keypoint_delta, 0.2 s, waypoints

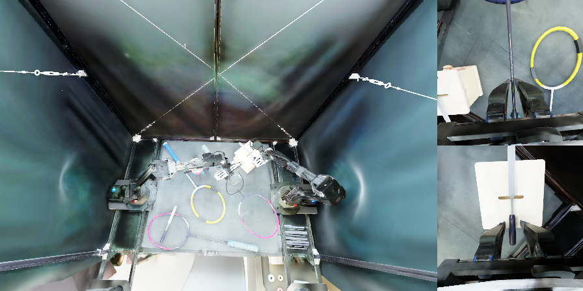R 276 1121 456, -24 93 28, 77 0 63, 32. L 81 1101 329, 22 96 -19, -79 6 -61, 6. Camera 1242, 2 89 45, 100 -2 0

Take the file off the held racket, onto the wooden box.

R499487500497502494504502500 L486437435543499554531489547
